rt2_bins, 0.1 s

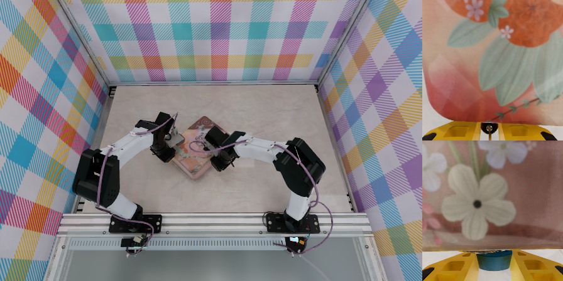R 241 -29 52, 13 18 -98, 70 -72 -3, 24. L 268 198 74, 11 -6 -99, -69 -73 -3, 13. Camera -167 -3 959, 50 1 -87, 0 -100 -1

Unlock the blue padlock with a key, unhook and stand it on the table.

0 128 129 128 128 128 116 220 137 126 128 128 129 120 255
